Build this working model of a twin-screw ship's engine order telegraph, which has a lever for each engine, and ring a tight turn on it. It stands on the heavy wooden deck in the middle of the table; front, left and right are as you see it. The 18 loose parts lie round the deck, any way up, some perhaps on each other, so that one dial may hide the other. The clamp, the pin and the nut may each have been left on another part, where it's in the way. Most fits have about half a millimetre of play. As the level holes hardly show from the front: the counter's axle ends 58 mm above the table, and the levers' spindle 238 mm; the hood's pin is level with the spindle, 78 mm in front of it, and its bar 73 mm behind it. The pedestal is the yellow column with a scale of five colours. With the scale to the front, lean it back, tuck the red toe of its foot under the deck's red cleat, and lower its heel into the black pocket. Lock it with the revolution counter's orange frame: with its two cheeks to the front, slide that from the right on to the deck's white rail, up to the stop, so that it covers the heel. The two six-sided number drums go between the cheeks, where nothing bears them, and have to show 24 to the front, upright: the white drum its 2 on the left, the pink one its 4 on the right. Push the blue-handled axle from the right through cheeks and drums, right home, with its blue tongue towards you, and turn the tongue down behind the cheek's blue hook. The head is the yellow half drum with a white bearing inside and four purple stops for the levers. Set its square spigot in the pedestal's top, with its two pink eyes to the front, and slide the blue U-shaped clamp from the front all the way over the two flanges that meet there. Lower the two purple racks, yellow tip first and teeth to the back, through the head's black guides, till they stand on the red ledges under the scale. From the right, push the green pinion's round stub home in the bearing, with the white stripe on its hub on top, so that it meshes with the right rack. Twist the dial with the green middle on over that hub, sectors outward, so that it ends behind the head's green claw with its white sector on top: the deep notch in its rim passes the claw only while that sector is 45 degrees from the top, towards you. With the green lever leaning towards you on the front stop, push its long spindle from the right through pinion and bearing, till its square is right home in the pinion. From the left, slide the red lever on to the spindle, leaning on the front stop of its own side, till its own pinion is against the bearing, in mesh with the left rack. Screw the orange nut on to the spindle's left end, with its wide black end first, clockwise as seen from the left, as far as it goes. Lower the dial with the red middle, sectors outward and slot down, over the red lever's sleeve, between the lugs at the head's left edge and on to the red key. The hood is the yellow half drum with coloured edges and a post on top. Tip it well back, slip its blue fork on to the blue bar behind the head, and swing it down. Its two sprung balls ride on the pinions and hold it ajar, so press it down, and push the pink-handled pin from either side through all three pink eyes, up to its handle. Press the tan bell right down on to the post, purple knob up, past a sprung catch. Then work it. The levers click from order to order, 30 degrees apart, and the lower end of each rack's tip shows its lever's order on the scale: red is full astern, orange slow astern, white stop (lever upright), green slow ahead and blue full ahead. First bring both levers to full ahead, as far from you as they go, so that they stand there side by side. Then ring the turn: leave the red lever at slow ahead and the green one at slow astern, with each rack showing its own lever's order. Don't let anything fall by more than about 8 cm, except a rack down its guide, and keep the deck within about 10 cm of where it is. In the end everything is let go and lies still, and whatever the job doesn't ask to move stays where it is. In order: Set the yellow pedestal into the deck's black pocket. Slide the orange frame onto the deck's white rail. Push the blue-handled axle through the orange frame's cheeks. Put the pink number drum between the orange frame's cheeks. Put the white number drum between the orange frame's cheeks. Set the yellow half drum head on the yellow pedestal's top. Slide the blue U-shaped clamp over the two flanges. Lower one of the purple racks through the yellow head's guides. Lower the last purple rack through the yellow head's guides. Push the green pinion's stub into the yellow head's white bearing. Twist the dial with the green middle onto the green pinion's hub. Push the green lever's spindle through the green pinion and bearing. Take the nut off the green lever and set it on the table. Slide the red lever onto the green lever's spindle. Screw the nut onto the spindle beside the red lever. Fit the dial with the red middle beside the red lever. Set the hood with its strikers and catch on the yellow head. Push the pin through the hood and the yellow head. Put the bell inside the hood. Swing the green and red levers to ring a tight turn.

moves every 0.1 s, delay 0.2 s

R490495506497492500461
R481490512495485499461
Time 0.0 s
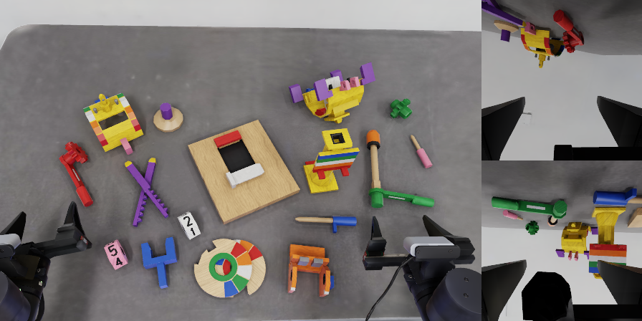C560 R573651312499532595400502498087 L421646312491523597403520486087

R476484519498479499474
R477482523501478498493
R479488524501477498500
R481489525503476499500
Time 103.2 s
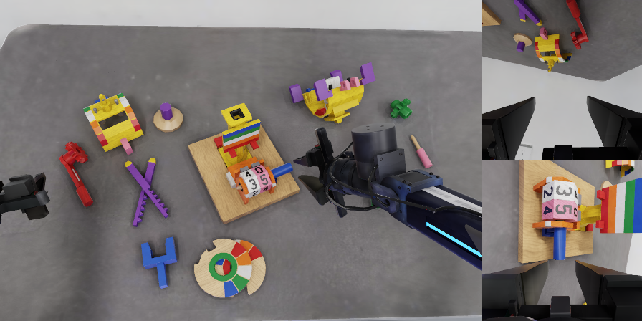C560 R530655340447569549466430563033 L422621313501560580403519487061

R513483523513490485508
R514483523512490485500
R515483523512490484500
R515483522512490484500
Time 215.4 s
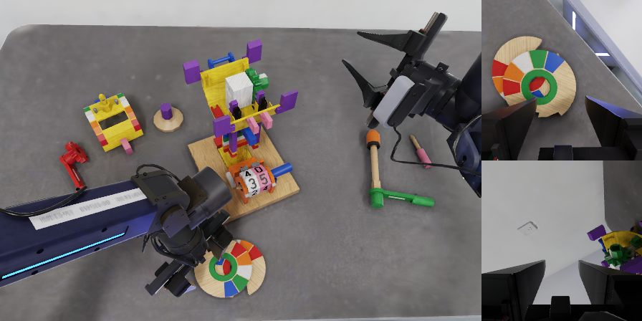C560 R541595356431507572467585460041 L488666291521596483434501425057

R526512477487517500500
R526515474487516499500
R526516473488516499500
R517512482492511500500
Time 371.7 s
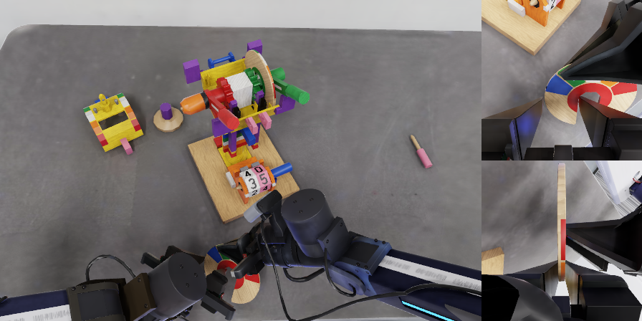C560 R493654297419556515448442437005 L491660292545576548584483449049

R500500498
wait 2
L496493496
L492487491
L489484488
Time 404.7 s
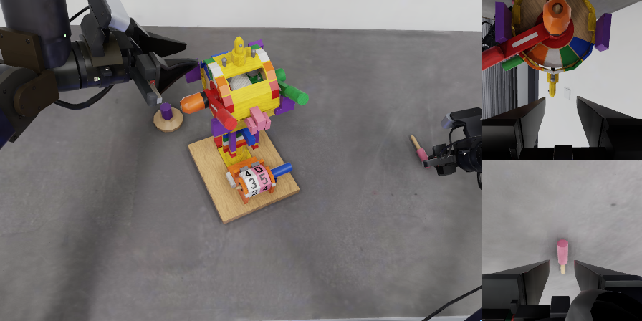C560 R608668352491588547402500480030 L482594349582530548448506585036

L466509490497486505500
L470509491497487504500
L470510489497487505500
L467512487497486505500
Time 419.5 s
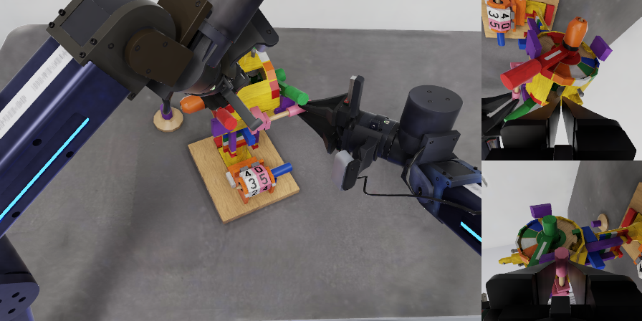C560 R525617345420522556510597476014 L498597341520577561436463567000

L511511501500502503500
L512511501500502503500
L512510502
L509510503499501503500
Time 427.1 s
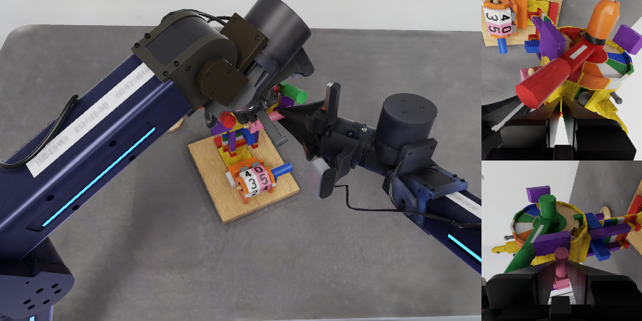C560 R516617342421522557510597476015 L506607343515578561443457570000

hold
hold
hold
hold
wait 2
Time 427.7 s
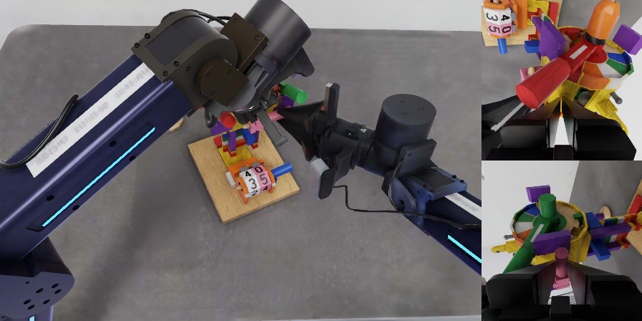C560 R516617342421522557510597476015 L506607343515578561443457570000

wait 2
L503493495500501498500
L506485490501501497500
L508481487501501497500
L511478484501501496500
R502500502 L512483486500503495500
R503500502 L511489489500503495500
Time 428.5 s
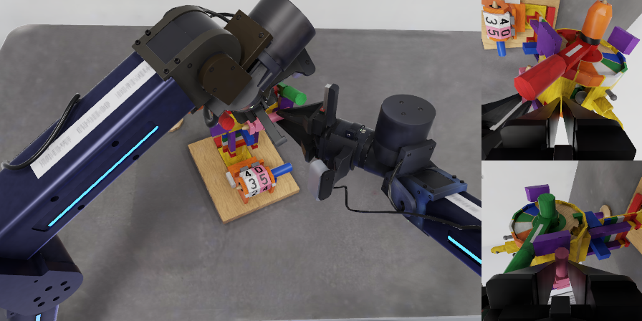C560 R516618341420522556510596476015 L505605342512578561443455569000

R502500502500500500517 L499481493502504495500
R501499502500501499517 L489469494504506495500
R501499502500501499513 L483460495505507494500
R504500505501503499500 L482459493506508494540
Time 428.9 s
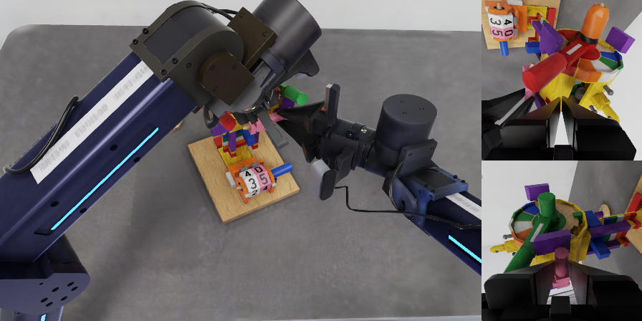C560 R516618341420522555510596475022 L504602341511578562444454569000

R504498506502503499500 L483462491506509495540
R504498506502503499500 L484462491506509495529
R503499504 L484462492507509495510
R502500503 L484463490507509495500
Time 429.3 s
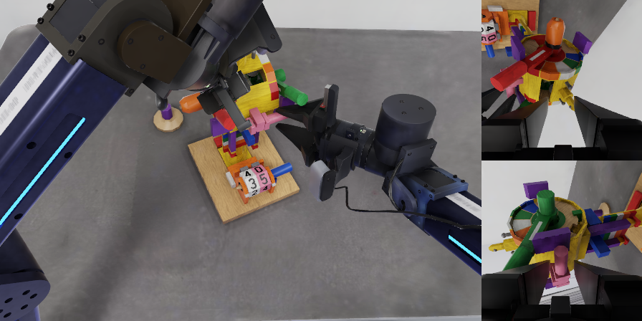C560 R516618341420523555510596475030 L493591341514574566446449567034

L483462489508508495500
R505499497 L483462489509508495500
R510498494 L483463489509507495500
R512497490 L484462489510507494500
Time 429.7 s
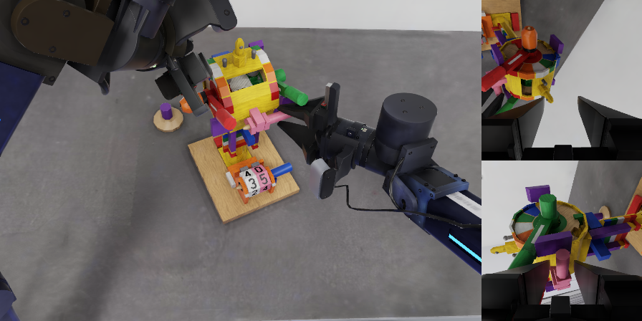C560 R517617342421523557510596476030 L482580340516568571450444565039

R512499488 L484461489511506494500
R512500488 L484460489513506494500
R511500489 L484461489513505494500
R506501492 L484459491515504492500
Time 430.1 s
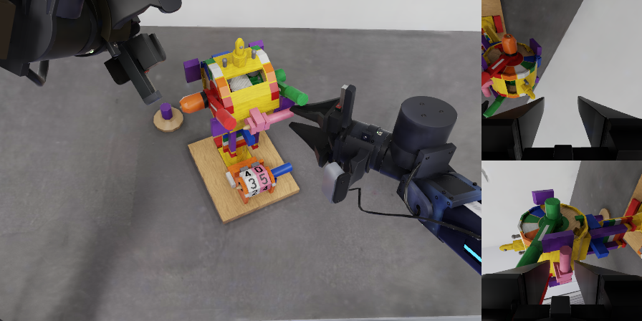C560 R522615339421522558510597477030 L472570338517561578451437560039

R501502495 L484459493516502491500
R499503497 L489462494515502492500
R510502497494505501500 L490463499515500490500
R521501497490511502500 L488464504517497488500
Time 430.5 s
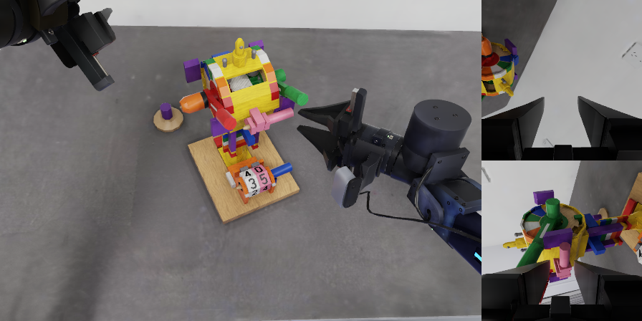C560 R524615338421522557510597477030 L462560337517548586447431549039

R528502497487516502500 L491469511518495486500
R528504497486517502500 L494472515518494484500
R529505495486517503500 L498482522516493482500
R530504494487517504500 L501489525515492481500
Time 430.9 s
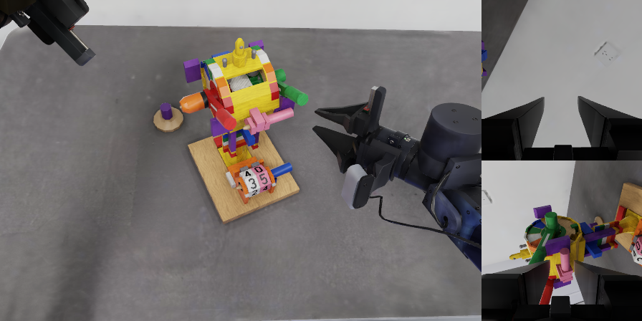C560 R531614337429527566505594467030 L455555342511534594438429533039

R527503493488516504500 L503497525513493481500
R524505492489515503500 L504501523512494482500
R519504493491512503500 L505498516511497484500
R518503493493511503500 L507501514510498485500
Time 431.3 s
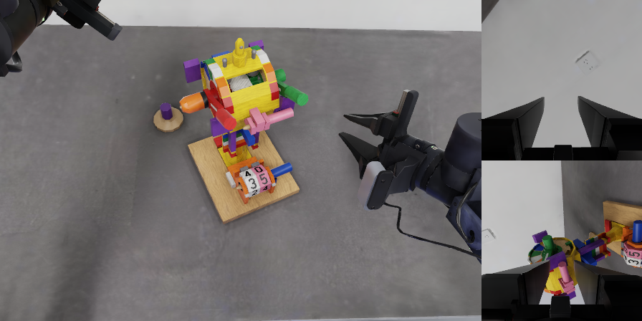C560 R542615335443535575493588454030 L453560354500523597424437515039

R519502492493511503500 L507506514510498486500
R519502491493512503500 L507510515509498486500
R519503490493512503500 L507512513509498487500
R519503490494512503500 L506512511509499487500
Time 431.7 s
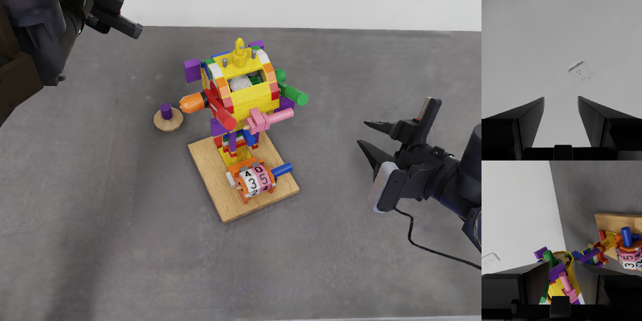C560 R549616332454540579483584448030 L452569362493518598416447504039

R519503489494512503500 L506513511508499488500
R519504488494513504500 L506514510508499488500
R519504487493513504500 L507516508507499489500
R519505487493513504500 L507516508507500489500
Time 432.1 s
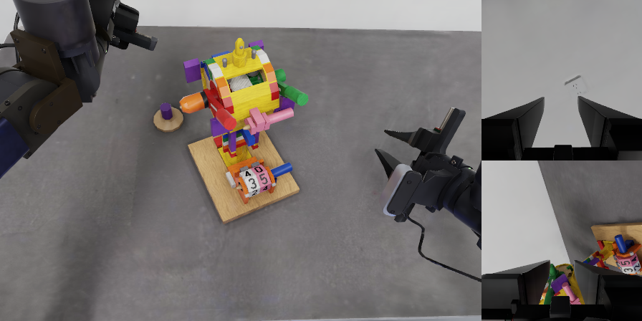C560 R556616329465544583473580446030 L451583368487517598411455496039

R519505486494513503500 L507516506507500490500
R518504485495513503500 L507517505507501490500
R518504485495513503500 L507518505507501490500
R518505484495512504500 L507518505506501491500
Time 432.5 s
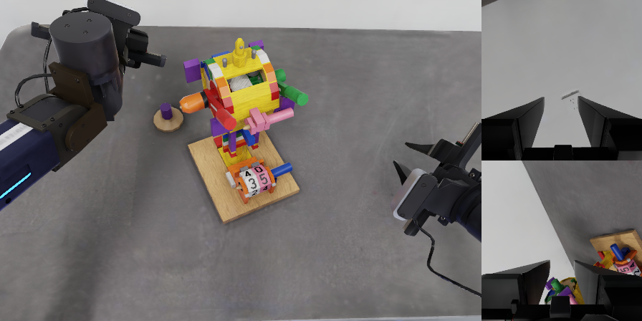C560 R564618324477549584461575446030 L450597371482517597408462490039

R518505483495513504500 L507518503506501491500
R516504483496513503500 L508518503506501491500
R516505482496513503500 L508519502506502491500
R517505481496513503500 L508519502506502492500
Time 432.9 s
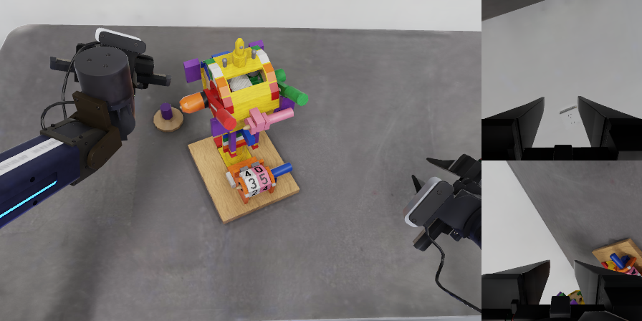C560 R570619318489554584450570449030 L448611373478519596407467485039

R516506481496513503500 L508519502505502492500
R510504488497508502500 L510520502505503492500
R504501495499504502500 L511520501505504491500
L512520502505504491500
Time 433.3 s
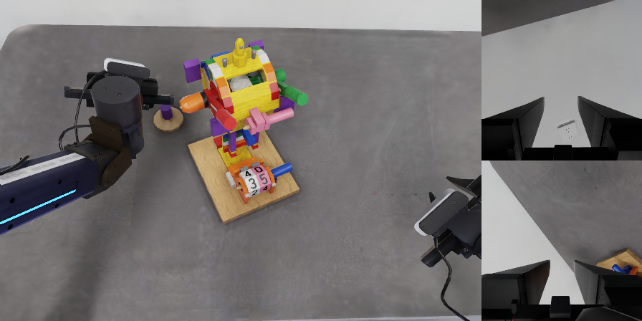C560 R576621311501558582441566454030 L447626373476521595406472482039

L515520503505505491500
L517521503504505491500
L518520503504506491500
L523520505505507489500
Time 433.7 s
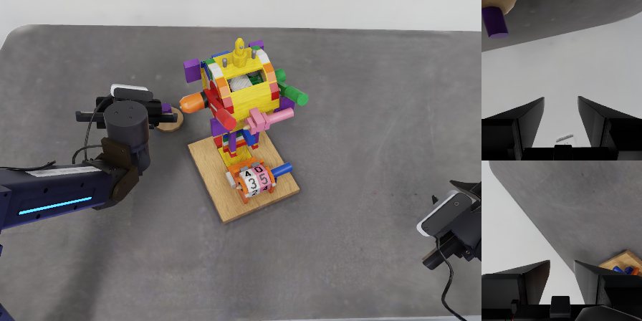C560 R577621311502558581440565455030 L447641372475523594405477481039

L527520506505508489500
L529517506505509489500
L524504505505508491500
L524499505505508491500
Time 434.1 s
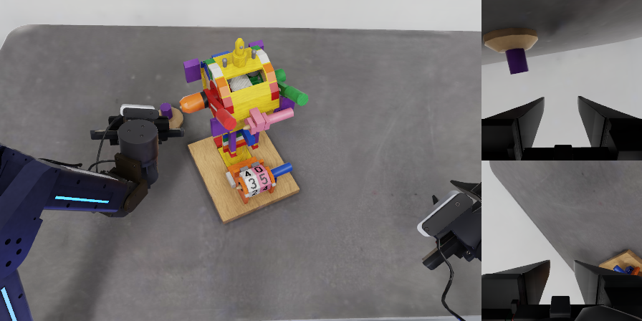C560 R577621310502558582439565455030 L449653373478526594403483482039

L526499506505508491500
L527501506504508491500
L525497506505508492500
L523493506505507493500
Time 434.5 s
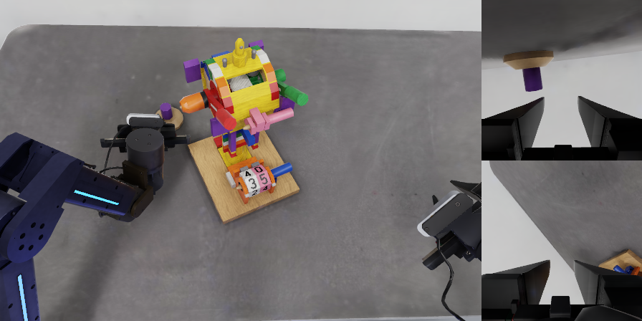C560 R577621310502558582439565455030 L453661373483528594402489485039

L522492505505507493500
L522491505505507493500
L521491505505507494500
L522491505505507494500
